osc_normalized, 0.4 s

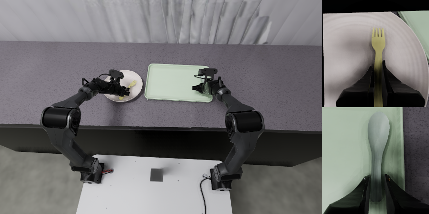R 446 -240 19, 56 1 -83, 2 -100 0, 23. L 408 193 18, 49 -37 -79, -43 -89 15, 16. Camera -151 -37 800, 51 3 -86, 5 -100 -1

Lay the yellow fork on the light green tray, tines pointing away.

[-0.002, -0.002, -0.004, 0.002, -0.001, -0.003, 0.57, 0.016, 0.010, 0.023, 0.000, 0.000, 0.000, 1.00]
